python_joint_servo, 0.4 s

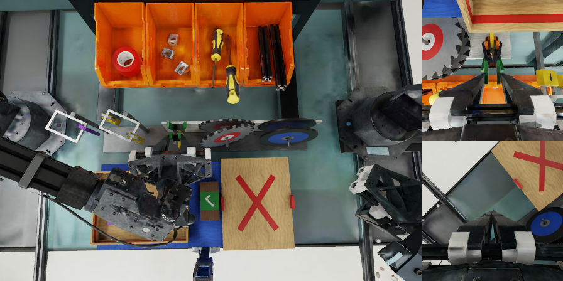R joints 49 -25 28 -1 72 0, -209 -283 239, -19 17 -97, 66 75 0, 0. L joints -27 24 -4 39 94 56, -59 60 163, 71 1 -71, -1 100 0, 23. Camera -147 -6 682, 16 -2 -99, -2 -100 2
right.servo_j([0.857, -0.435, 0.482, -0.010, 1.258, 0.007])
right.gripper.move(0.000)
left.servo_j([-0.467, 0.415, -0.078, 0.688, 1.643, 0.984])
left.gripper.move(0.023)

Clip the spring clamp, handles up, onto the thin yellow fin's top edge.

left.servo_j([-0.467, 0.443, -0.045, 0.687, 1.595, 0.945])
left.gripper.move(0.000)
